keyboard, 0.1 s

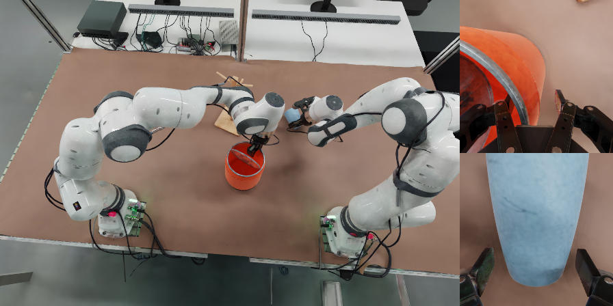R 386 1066 635, -11 96 26, 93 1 37, 80. L 130 943 422, -7 99 -10, 64 12 76, 55. Camera 1097, 1 92 40, 100 -1 0

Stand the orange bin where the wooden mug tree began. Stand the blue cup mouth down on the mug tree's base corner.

R> x40 L> x40
